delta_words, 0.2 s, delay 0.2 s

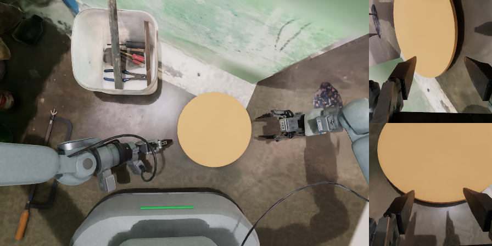R 332 775 -21, -63 77 -11, -17 0 99, 63. L -11 754 -68, 74 66 13, -66 75 -11, 60. Camera 879, 8 100 -1, 100 -8 0

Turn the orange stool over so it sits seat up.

R right 0 close 1 L near 2 tipaway 0 close 1
